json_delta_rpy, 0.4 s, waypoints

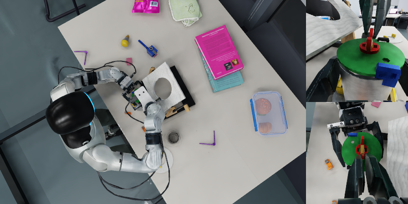R 268 17 106, -3 69 -72, 100 5 1, 3. L 271 26 62, 27 -96 0, -96 -27 -1, 71. Camera 157 -260 1229, 12 20 -97, 85 -53 0

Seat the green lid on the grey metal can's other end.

{"right": {"position": {"x": 0.1, "y": 0.4, "z": -3.9}, "rotation": {"roll": 0.0, "pitch": -0.1, "yaw": 0.1}, "grip": 0.00}, "left": {"position": {"x": -0.1, "y": -0.2, "z": 0.1}, "grip": 0.69}}
